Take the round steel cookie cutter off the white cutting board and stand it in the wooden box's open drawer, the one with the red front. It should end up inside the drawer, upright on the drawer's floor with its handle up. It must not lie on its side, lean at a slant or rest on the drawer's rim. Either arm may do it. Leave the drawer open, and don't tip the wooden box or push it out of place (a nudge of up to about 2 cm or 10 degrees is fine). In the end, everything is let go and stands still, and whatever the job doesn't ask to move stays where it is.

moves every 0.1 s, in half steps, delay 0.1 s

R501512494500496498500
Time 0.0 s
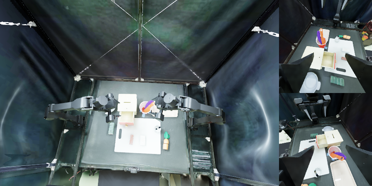C567 R517731323423562517522501598086 L466739321574567508511499401087

R504544482504484491500
R509588463506470481500
R519622445507456475500
R534646433506448471500
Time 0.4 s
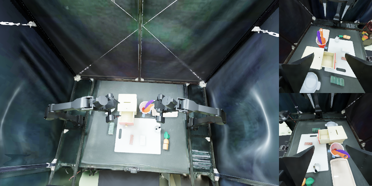C567 R519746316429570505504497600086 L466739321574567508511499401086

R547654428504442472500
R559646430501444476500
R562626437500450482500
R555596452498460487500
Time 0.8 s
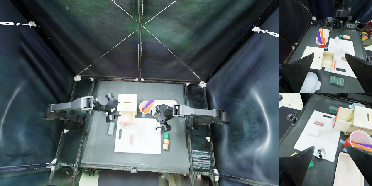C567 R532777301446582478462500592086 L466739321574567508511499401086

R537560469498476491500
R515522489499490496500
hold
hold
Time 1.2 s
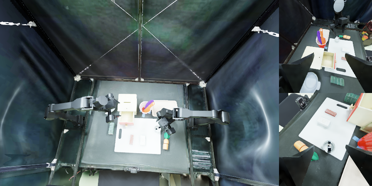C567 R536782299451583473455502589086 L466739321574567508511499401086

hold
hold
R498506500500502502460
R496514497500502502460
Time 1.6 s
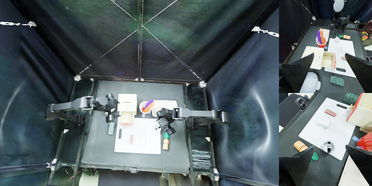C567 R535782299450583473455502589072 L466739321574567508511499401086

R497518495500500500461
R496516497502500500483
R496516497502502500505
R496514497
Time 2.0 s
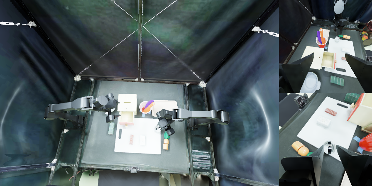C567 R535786298449582474456501590035 L466739321574567508511499401086

R498510500
R500512500
R498508500
R498508500500500500491
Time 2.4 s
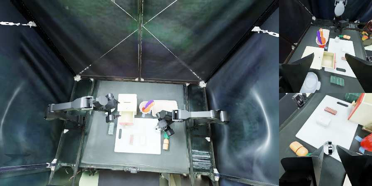C567 R534787297449582474456501590035 L466739321574567508511499401086

R496508497500500500491
R495508497
R496508497
R496508499
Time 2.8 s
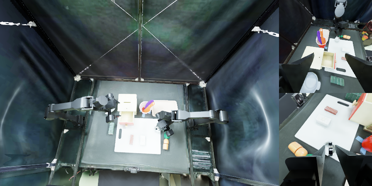C567 R534789297449582474456501590026 L466739321574567508511499401086

R496508499
R496510497
R496508497
R495508497
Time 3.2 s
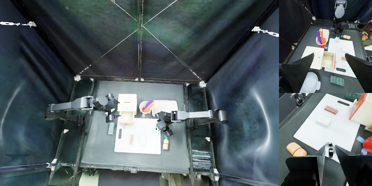C567 R533790296449582474456501590026 L466739321574567508511499401086

R496506499500500500473
R498504500500500500473
R500502502500500500488
R500500500500500500491
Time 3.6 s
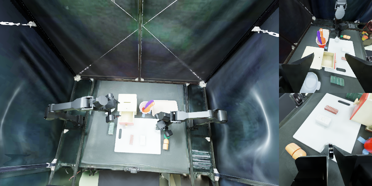C567 R532791296449582474456501590009 L466739321574567508511499401086

R500500500500500500491
R500500500500500500491
hold
R494474501500502500491
R487448502500504502491
R458428504499510506491
R433428507498514508491
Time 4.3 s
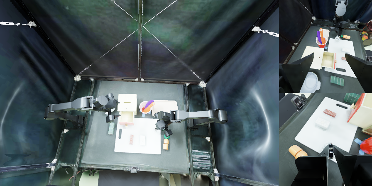C567 R529783297448582476458500591009 L466739321574567508511499401086

R416428512498516508491
R411434517498516508491
R412436521496516507491
R414438523498516508491
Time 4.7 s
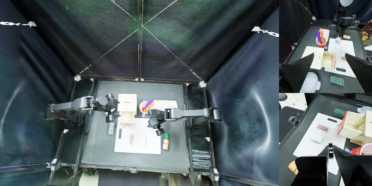C567 R511770299441579481469500595009 L466739321574567508511499401086

R424446525498514508491
R432452523498512508491
R462474515499506504491
R487490505
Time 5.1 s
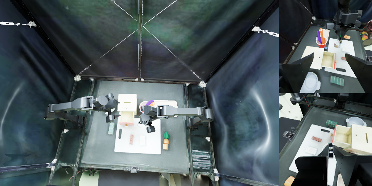C567 R498761304436576486477499597009 L466739321574567508511499401086

hold
hold
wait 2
R470496516499508504491
R401492556498526512491
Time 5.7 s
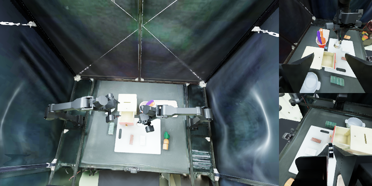C567 R496762304436576486477499597009 L466739321574567508511499401086

R354492589496538520491
R376498581495534517491
R441502539496516507491
R486500507
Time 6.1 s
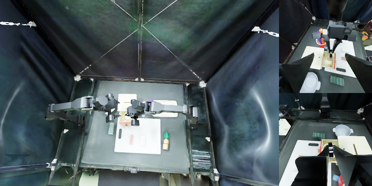C567 R474762318428569499499500600009 L466739321574567508511499401086

hold
hold
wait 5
R491530502501500494491
R475600511501500476491
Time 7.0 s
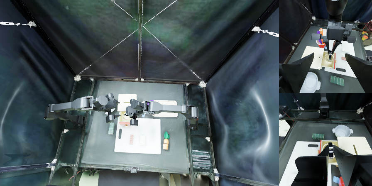C567 R473763318428569498498501600009 L466739321574567508511499401086

R470660516502500460491
R480642516501500464491
R493568507499500484491
R497510504
